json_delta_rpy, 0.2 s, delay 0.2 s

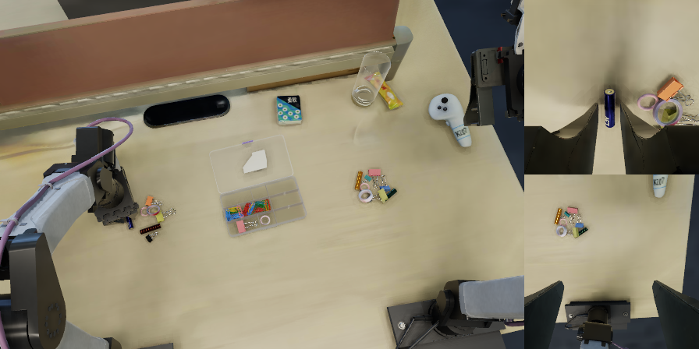R 272 -359 317, 44 -1 -90, -3 -100 0, 87. L 303 287 17, 22 5 -97, 23 -97 0, 21. Camera 3 43 868, 38 -6 -92, -16 -99 0

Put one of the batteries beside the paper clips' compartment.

{"left": {"rotation": {"roll": 0.2, "pitch": -0.3, "yaw": 0.0}, "grip": 0.01}}
